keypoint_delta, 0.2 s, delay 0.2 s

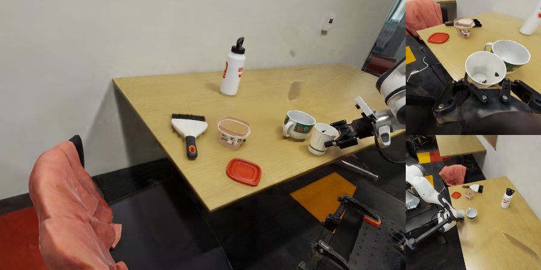R 554 480 814, -79 60 14, 17 0 99, 78. Camera 544, 9 55 83, 99 -16 0

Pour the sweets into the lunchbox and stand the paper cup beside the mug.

R501500501497501490501501509
